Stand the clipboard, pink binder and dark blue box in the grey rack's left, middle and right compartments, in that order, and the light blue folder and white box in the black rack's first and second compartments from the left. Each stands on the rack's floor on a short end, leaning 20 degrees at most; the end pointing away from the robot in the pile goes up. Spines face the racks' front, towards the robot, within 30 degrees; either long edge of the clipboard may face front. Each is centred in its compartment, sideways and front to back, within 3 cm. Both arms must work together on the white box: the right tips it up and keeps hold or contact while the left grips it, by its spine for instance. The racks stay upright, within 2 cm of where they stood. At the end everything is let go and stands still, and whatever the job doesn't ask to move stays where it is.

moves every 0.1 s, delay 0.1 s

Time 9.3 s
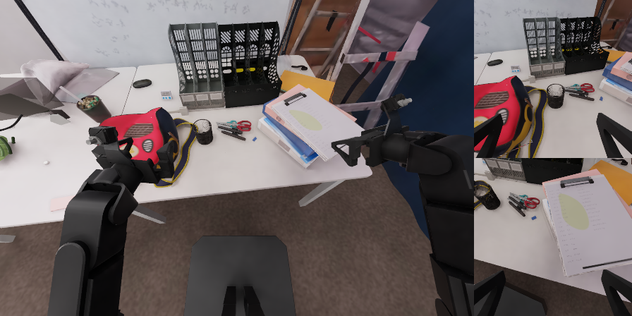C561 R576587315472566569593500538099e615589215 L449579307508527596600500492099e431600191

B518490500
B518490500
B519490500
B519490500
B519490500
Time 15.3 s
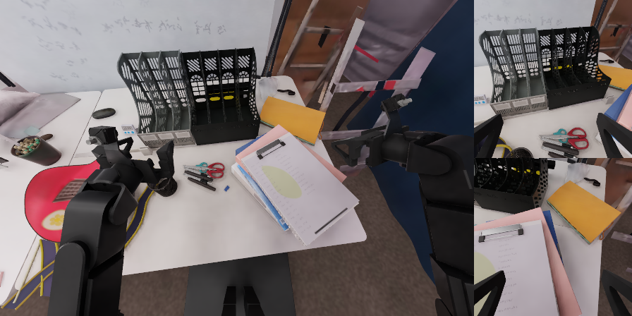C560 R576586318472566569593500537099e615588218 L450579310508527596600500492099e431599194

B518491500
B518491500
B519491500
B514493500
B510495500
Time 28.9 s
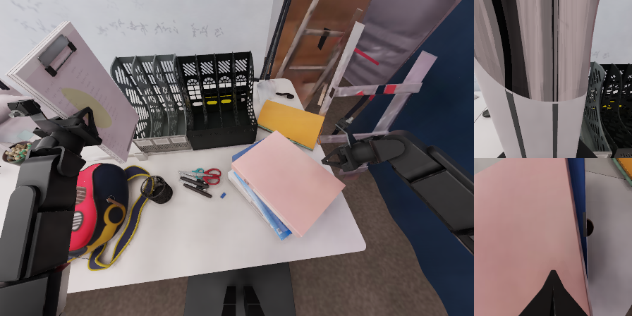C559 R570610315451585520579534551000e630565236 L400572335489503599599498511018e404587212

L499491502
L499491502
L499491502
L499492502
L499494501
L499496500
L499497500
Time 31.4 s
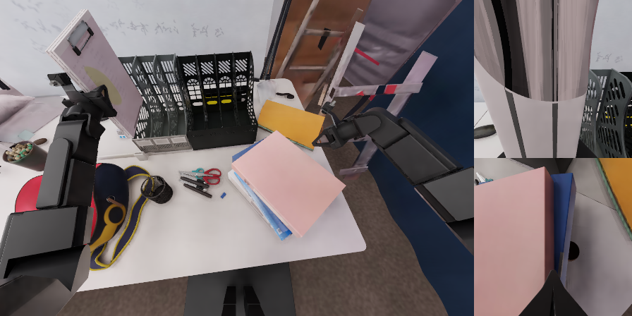C559 R569614336448584514571533562000e624566257 L395576366488500599599500512018e403587241

Re505492503 L501521530497501499490
R502500499 L501519525497500499490
R500495504 L502525518497500498490
R499496503 L503533516
R498498502 L505545512497501498490
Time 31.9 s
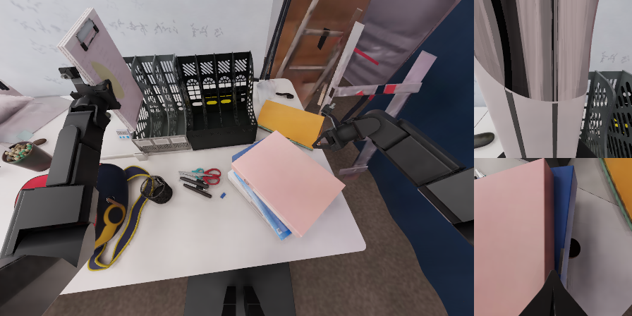C559 R569615335448585513571534562000e625564257 L392581376487500599599501513018e403585250

R499499501 L508550505497501498490
L508543500496501498490
L507543499496501498490
L507542498
Re503494502 L507541498496500498490
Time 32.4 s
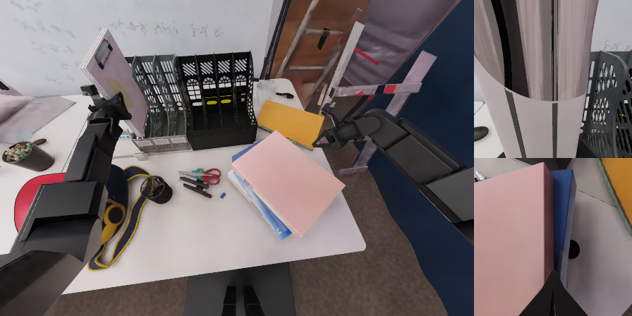C559 R569614335448584514571534562000e625564258 L392596377488499599599501512018e405585253

Re503493502 L509539499496500497490
R502499500 L511532500
L509531500
L508527500498501499490
L508522501
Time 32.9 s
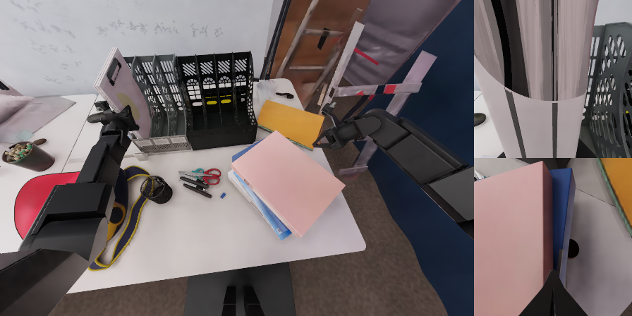C559 R569615335449585514571533562000e626563258 L392608376488501599599501512018e407586254

L509519501
L510514501
L510514501
L510514502
L510515502
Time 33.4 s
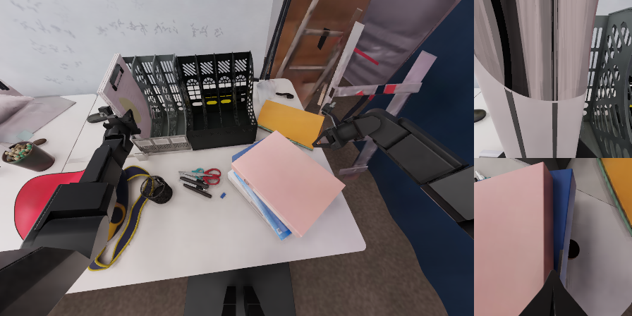C559 R569614335448585513571534562000e626563258 L391612376487500599599501513018e407586255

L511516501
L511514501499501499490
L511512501
L510508502
L510506502
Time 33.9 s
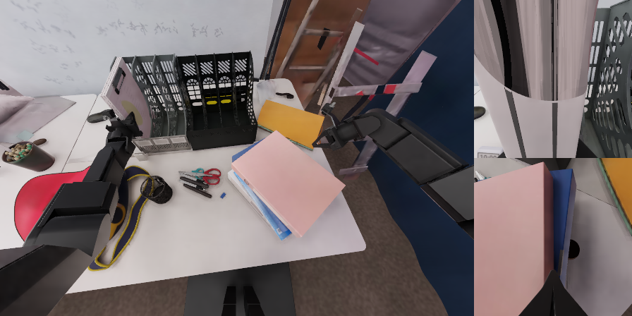C559 R569614335448585513571534562000e626563258 L391615375487501599599501513018e408586256

L510506502
L510506502
L508505501
L504503500
hold
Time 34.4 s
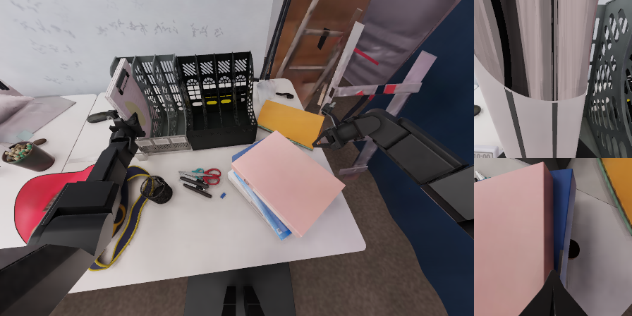C559 R569614335448585514571534562000e626563258 L394616376489501599599500511018e409586257

hold
hold
R499513499 L500501500500500499518
R498527499 L500500500500500499518
R498537495 L500501500500500500515
R493538492497500501500 L500505497
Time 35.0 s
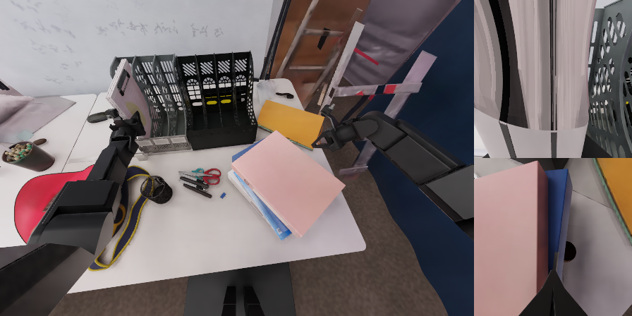C559 R570620337449584516572532562000e625564258 L394614377489500599599500511034e409587256

R489526488 L501506481
R488520483496501499500 L503505467
R487514482 L504504462
R480507481 L505502463
R479505481 L505494465501501499500
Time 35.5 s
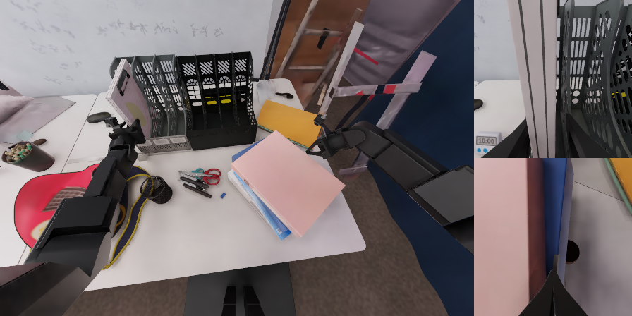C559 R567626334450585516573532560000e623567258 L397617365489502599599500511034e409590244

R480506480 L505492470
R480506480 L512498470498502496500
R480506481 L520497472497504493500
R480505482 L522494475499504494500
R480505481 L526497478497505492508
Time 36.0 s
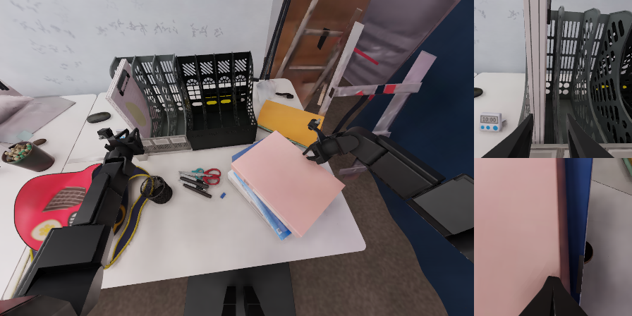C559 R561626329450585516573532560000e622569255 L402614352493505600599492507034e409592229

R478505480 L531498478496506489508
R477506479499497502500 L533498477497506489505
R478506480499497502500 L532500476497505489506
R480506480 L533500477496505489505
R481506480 L533499477496505489500
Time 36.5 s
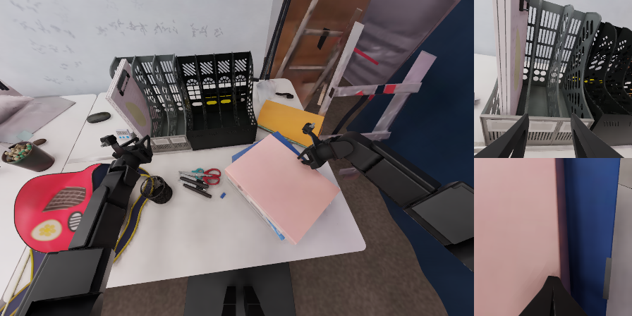C559 R555626325450585516573532560000e622571253 L417614342504513599596473499046e413594218

R485506484 L532498477497506489505
R490505489 L532498477496506489505
R494505492 L530500477496505490500
R502504498e497504497 L532499477497505489505
R510503505 L534501476495506488505
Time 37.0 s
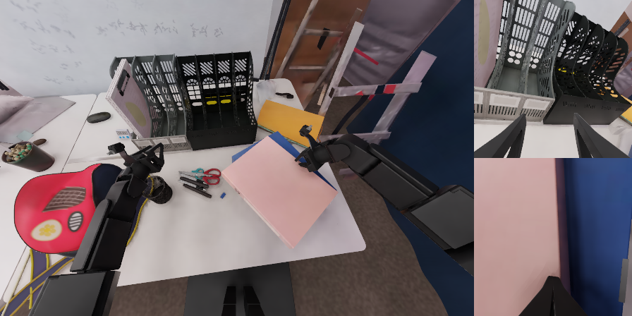C559 R553626322449585514571532563000e621571252 L432613332516518597589455493052e418595209

R515503512 L533500476495506489500
R519496513 L534500476496506489505
R519483517 L536502476496506488505
R518479518 L533503477495506489500
R519478517 L533504477495506489505
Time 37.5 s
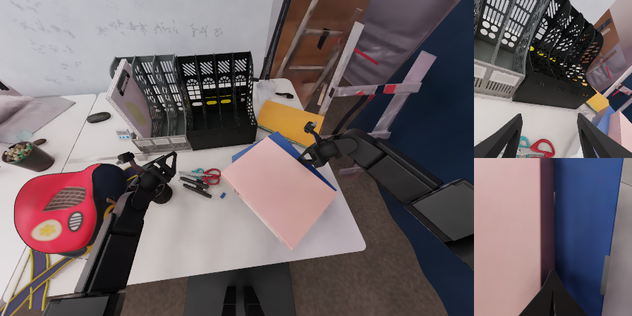C559 R559622327448584512570534562000e623569254 L447613322530521593577438489058e423595201

R517477515 L534504476495506488505
R517477514 L532505477495506489500
R511486510 L532506477495506489500
R505496504 L533506477495507487500
R501502500 L531507478495506489500
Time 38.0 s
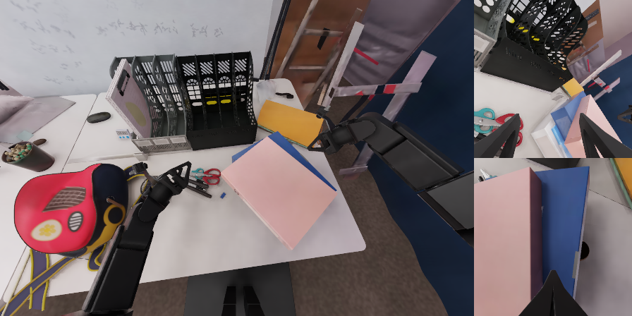C559 R564614331448584513571534562000e625565256 L461614313543519588562423487062e427594195

R501502500 L530510478494506489500e514499486
L532508476494506487500
L528510479494505489500
L529513477493506489500
L529516477493506488500
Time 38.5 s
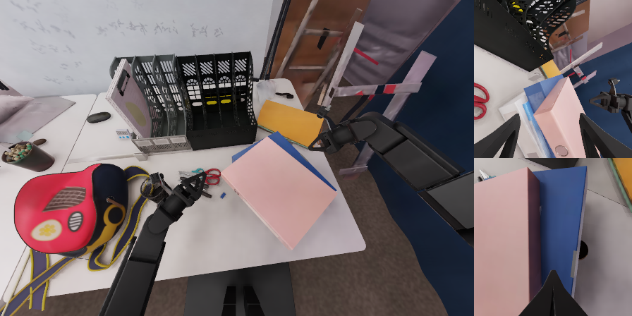C559 R565614332448584513571534562000e625565256 L474615305555516582545412487062e432594191

L527517478493505489500
L527520477492506489500
Re503495501 L529518476492507488500
Re503495501 L526519479493505490500
L527518477493505489500
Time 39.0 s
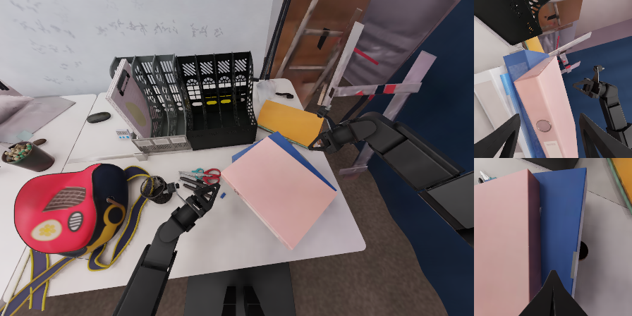C559 R564615331448584513571534562000e625565256 L487619296566509575526404490062e434594190

R502498500 L527518477492506489500
R502498501 L526519478492506491500
R500498501 L516514484494503494500
R498498501 L514512486495502495500
L514510486496503494500
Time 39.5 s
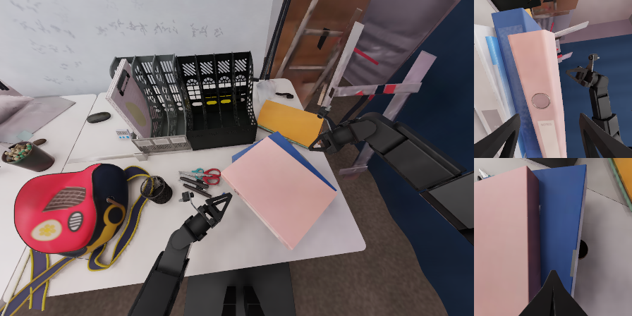C559 R565614331448585513571534562000e625564256 L495623291572504569512401494062e437595189

L516512485495503494500
L513511487495502496500
L511509489496502496500
L510508489496502496500
L510509489496502497500
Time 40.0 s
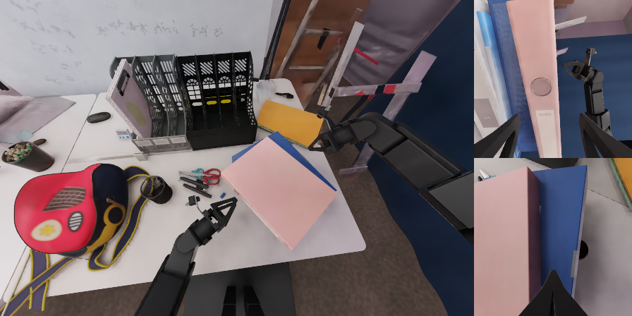C559 R565614331448584513571534562000e625564256 L500625287575502566505400497062e438595189

L510507490497502496500
L510508490497502496500
L507508492496501498500
L505506495497500499500
L504503496
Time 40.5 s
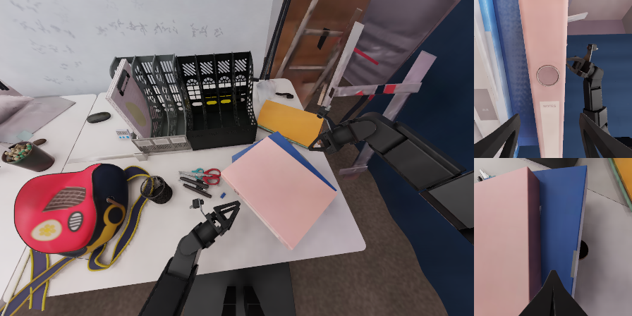C559 R565614331448584513571534562000e625564256 L502626285576500565501400499062e439595189

L504503495
L503503495
L504503495
L503503495
L502503496
L500503498
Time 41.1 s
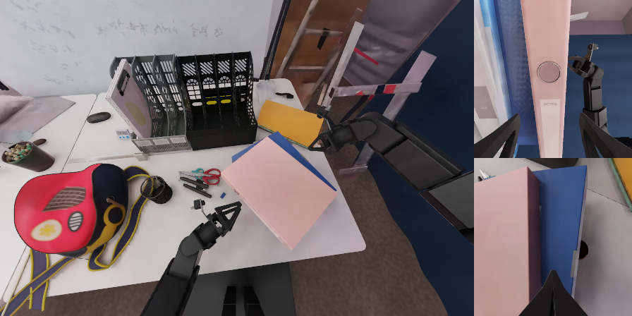C559 R565614331448584513571534562000e625564256 L503627284576501565501400500062e440595189

hold
hold
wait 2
L509499506
L517499512
L524497517
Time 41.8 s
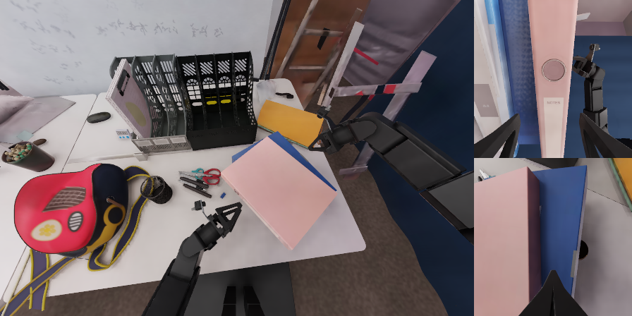C559 R565614331448584513571534562000e625564256 L506628284576502565500400503062e441596190

L524495522502499500500
L519496522
L516498517e504507519
L513499514e499506518
L508498509
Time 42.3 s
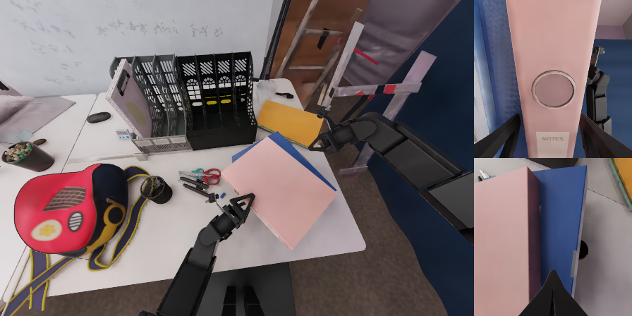C559 R565614331448584513571534562000e625564256 L516626292575500566498400502062e447599196

L504500509
L504501509
L505499510
L506497510e495504514
L508497509e494504515
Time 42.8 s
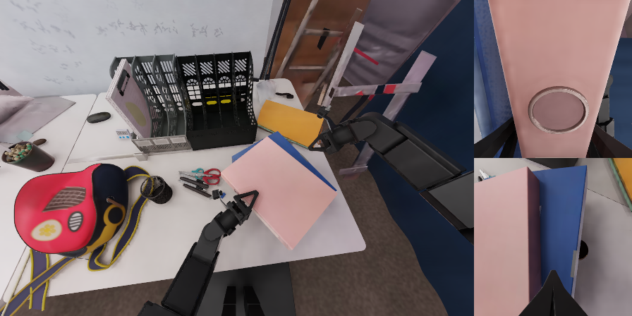C559 R565614331448584513571534562000e625564256 L518627295574501567499400502062e448600199

L507498508
L499501508
L497501506501500501460
L497500505501500501460
L497499505501500501460
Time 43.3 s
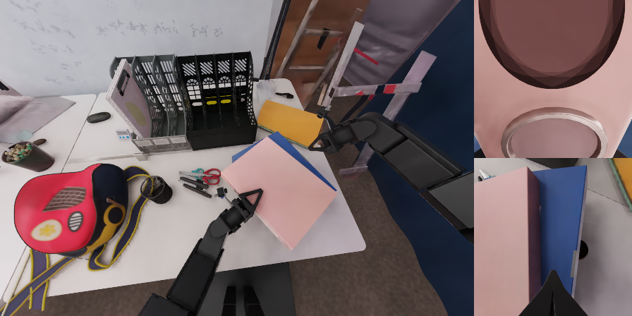C559 R565614331448584513571534562000e625564256 L521627296575500566499400501041e448601202

L497499505501500501460
L497499505501500501460
L497499504501500501460
L498499503
L498499502
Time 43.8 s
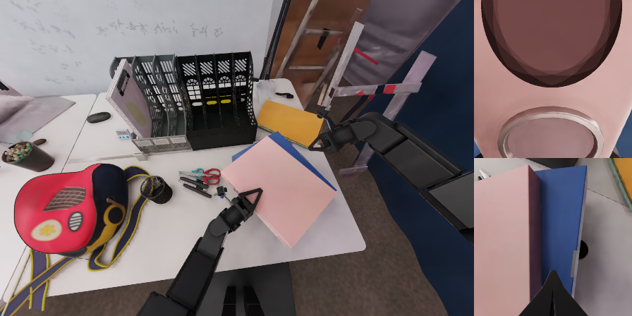C559 R565614331448584513571534562000e625564256 L521627297575500566499400501041e447601202

L498499501
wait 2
L497484499
L496468497
L491455496503499501490
L487448494505498502490
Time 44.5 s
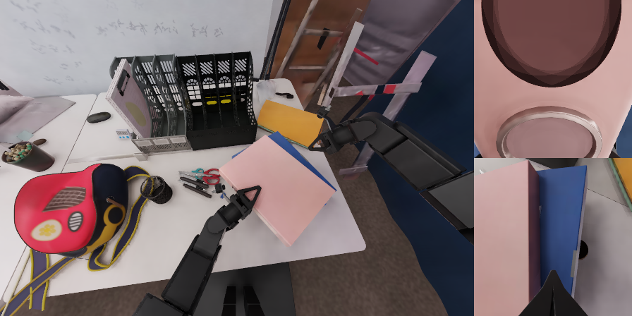C559 R565614331448584513571534562000e625564256 L518623296575506566503400506041e444600200

L475443500509495506490
L464441505513493510490e480490483
L457443505513492512490e478489484
L457445502512493513490
L458445501512492512490
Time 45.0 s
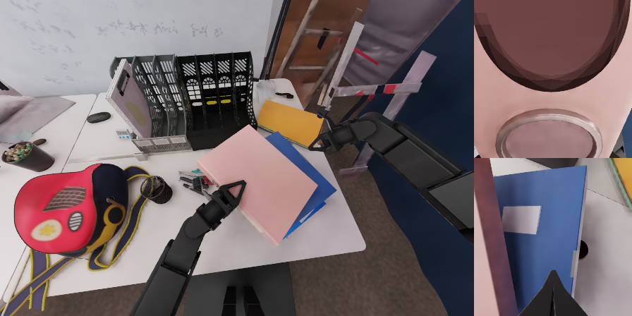C559 R565614331448584513571534562000e625564256 L500607297566517574527404498041e435596192

L460445500512493512490
L459446501512493512490
L457447501512493513490
L459450501511493514490
L462452501511493514490
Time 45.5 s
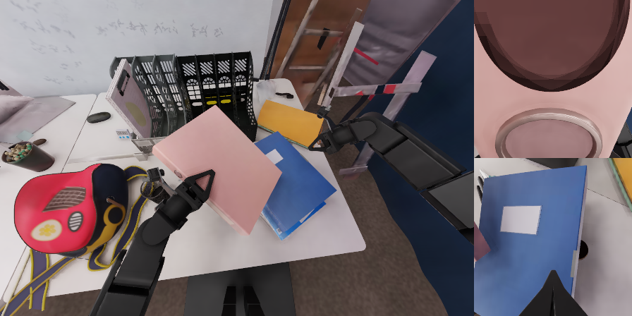C559 R565614331448584513571534562000e626564256 L478591299550524583552415493041e427591187

L466458502511493513490e492494495
L468463502511494513490e493494495
L478473501508496508490
L477477502508495510490
L472478504508494513490
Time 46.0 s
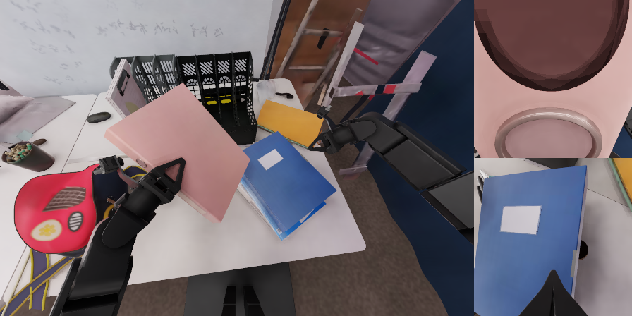C559 R565614331448584513571534562000e626564256 L463582301536524590570430491041e421588187

L480479502507496508490
L480479504508496510490
L475479506509494513490e498499500
L466477509510493515490e495498501
L465478510510492515490
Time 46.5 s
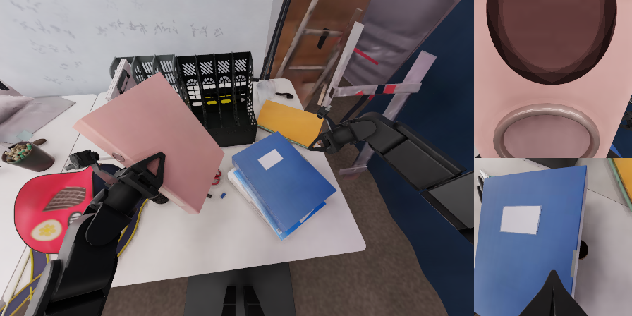C559 R565614331448584513571534562000e626564256 L449578304521522595585447494041e417586187

L466481511510492516490
L466483511509493516490
L466483511508493516490
L464483511509492517490
L467483514509492515490
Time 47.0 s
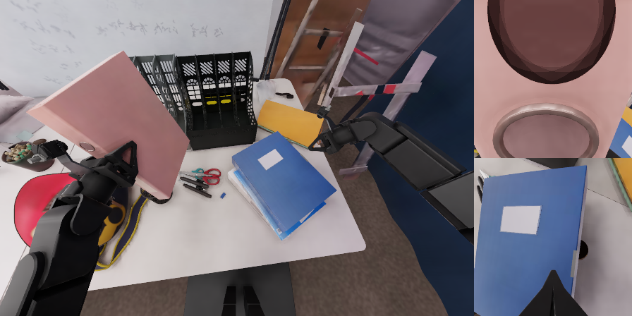C559 R565614331448584513571534562000e626564256 L431573309503513599597475501041e412585190

L470486516507493514490e496504513
L475488524507494512490
L477490529507494510490
L485494534506497507490
L493496532504499505490
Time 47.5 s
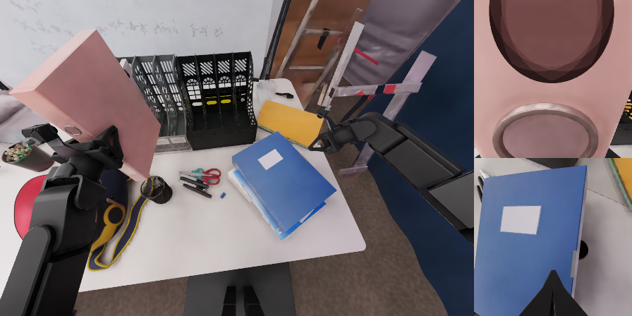C559 R565614331448584513571534562000e626564256 L419571321491505599599493509041e409587199

L496497528503499504490
L498496522503499502490
L498494518503499503490
L499493515503499502490
L500492512503500501490
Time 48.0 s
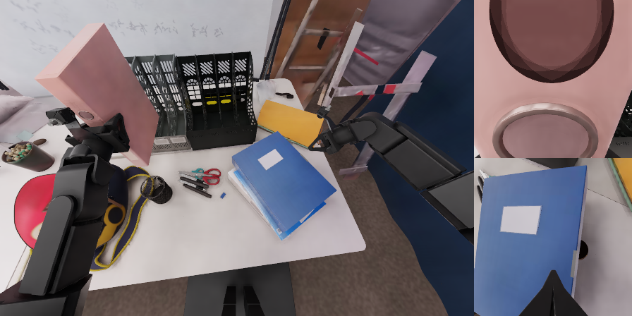C559 R565614331448584513571534562000e626564256 L418574332490504599599497510041e408590211

L500491509503500502490
L500491508503499502490
L500490508504500502490
L501490509504500501490
L500491508503500501490
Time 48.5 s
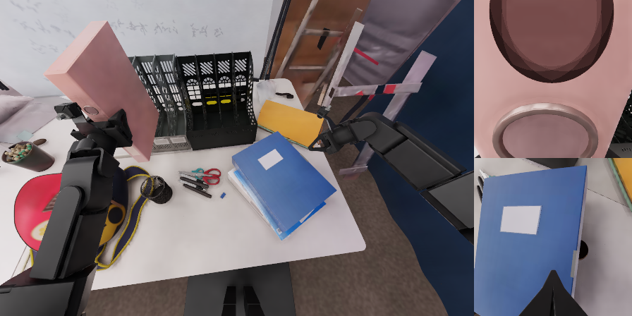C559 R565614331448584513571534562000e626564256 L417574336489503599599498511041e408591215

L501490506
L501490502
L501489501503500501490
L501489500503500501490
L501489500503500501490
L501489500503500501490
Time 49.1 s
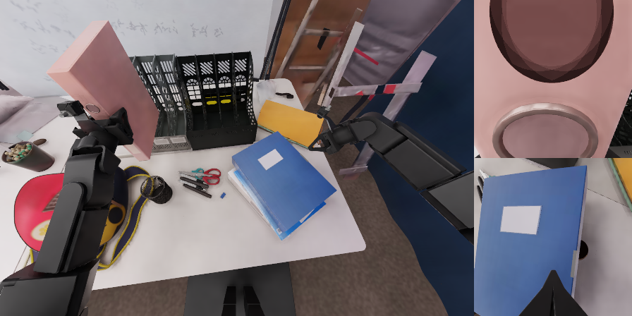C559 R565614331448584513571534562000e626564256 L417575338489503599599498511041e408591216

L502489500
L502490500
L502492500
L501495500
L500498499
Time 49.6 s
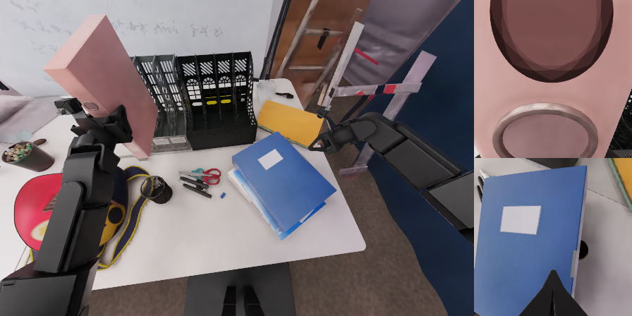C559 R565614331448584513571534562000e625564256 L418572338489501599599499511041e408591217

hold
hold
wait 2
R503509510500504500500 L498506514
R506519521500508500500 L496511528
R505517517499506500500 L496512526
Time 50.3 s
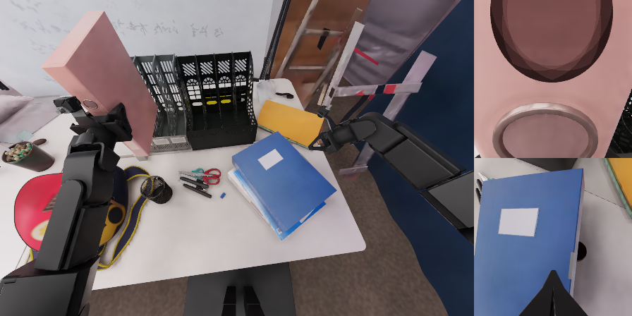C559 R566617335449584517574533559000e624565258 L417572342489499599599499511041e408591220

R503519516498506500500 L496517526497500499490
R506522521499508500500 L497521530497500500490
R503518516499506500500 L497517526
R501510504 L497515526
R500504499 L497518530
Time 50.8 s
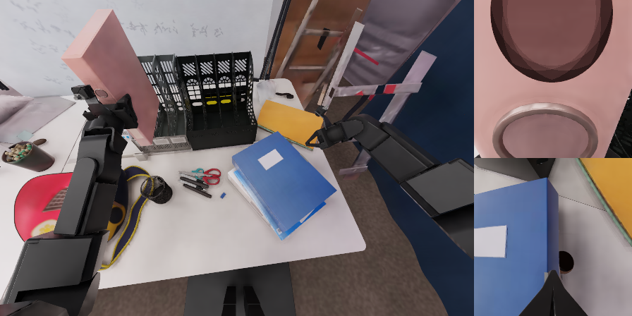C559 R568623342450584520579534552000e620567262 L415575353489499599599500511041e408591232

R500502500 L498517525497500499490
R500502500 L498517526497500499490
R500502500 L498519530497501499490
R500502500 L498516526497500499490
L497516526
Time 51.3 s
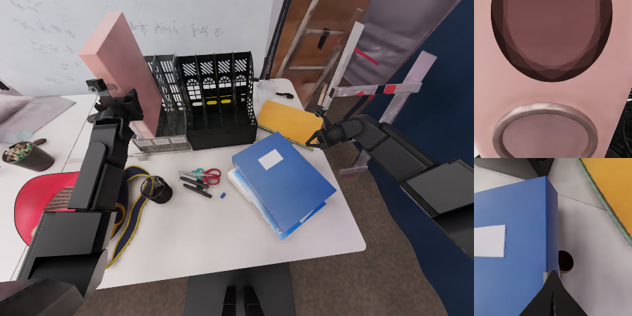C559 R568624342450584520579534551000e620568262 L413580366489500599599501511041e409590242

L499519531
L500518526497500499490
L500522519
L500529517
L501542513496500499490
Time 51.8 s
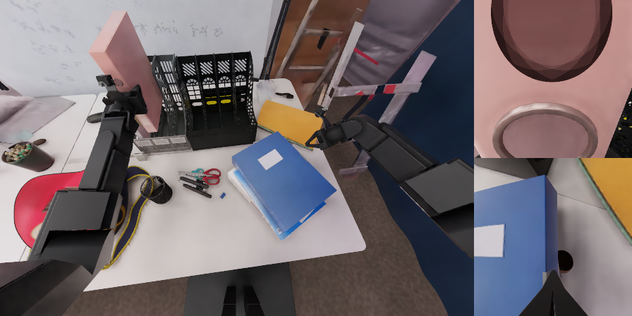C559 R568624342450585520579534551000e620568262 L411586376489499599599501511041e410589251

L502546506497500499490
L503537501497500499490
L503540500496500499490
L504540499
L504538499496500499490
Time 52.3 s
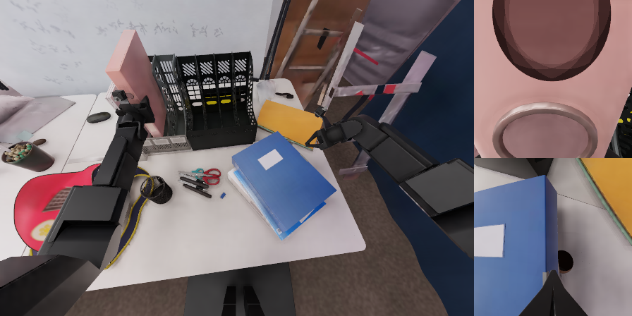C559 R568624342450584520579534551000e620568262 L411600377489498599599501511041e413590253

L504536499496500499490
L504529499
L503529500
L503521501
L505516502
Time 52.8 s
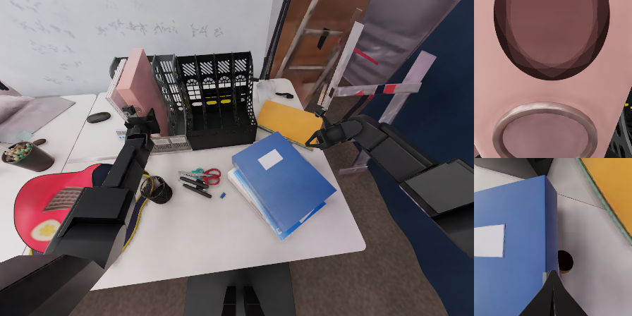C559 R568624342450584520579534551000e620568262 L410613376488501599599501512041e414591254

L506512503
L505514503
L505513502
L505512502
L505511502
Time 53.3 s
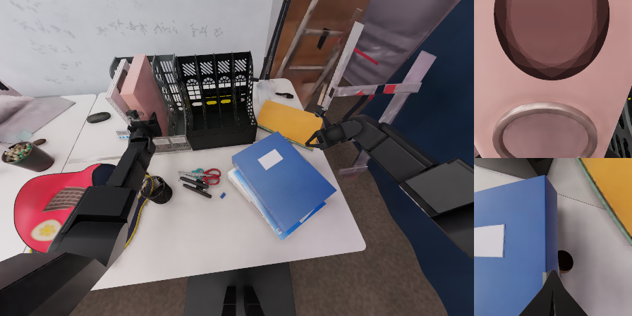C559 R568624342450584520579534551000e620568262 L410616376488501599599501512041e415591255

L506511503
L506512502
L505511502
L505508502
L505505502
